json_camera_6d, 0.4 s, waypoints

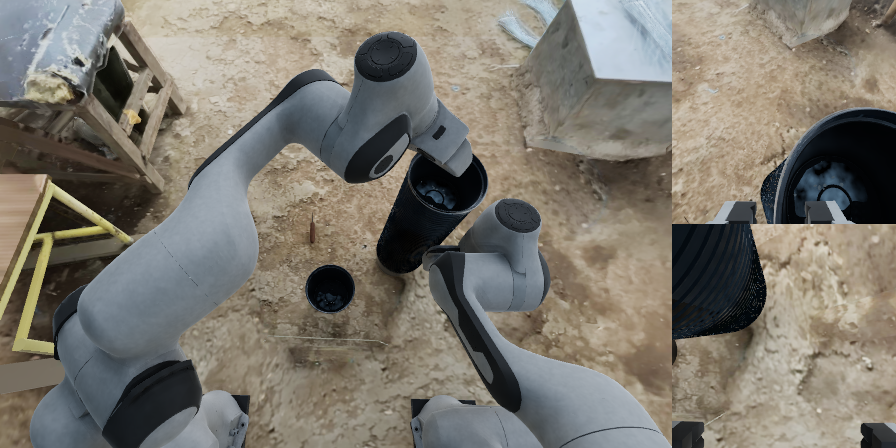R 290 105 811, 2 43 90, 100 1 -2, 78. L 157 -142 653, 36 16 92, 70 61 -38, 24. Camera 1104, -2 -42 -91
{"right": {"position": [0.290, 0.105, 0.811], "rotation": [0.015, -0.905, 0.426, 1.000, 0.007, -0.020], "gripper": 0.078}, "left": {"position": [0.157, -0.142, 0.653], "rotation": [0.619, -0.779, -0.105, 0.699, 0.606, -0.379], "gripper": 0.024}}

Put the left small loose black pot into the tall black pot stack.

{"right": {"position": [0.290, 0.105, 0.812], "rotation": [0.015, -0.905, 0.426, 1.000, 0.007, -0.020], "gripper": 0.078}, "left": {"position": [0.135, -0.152, 0.597], "rotation": [0.627, -0.773, -0.095, 0.695, 0.610, -0.379], "gripper": 0.024}}
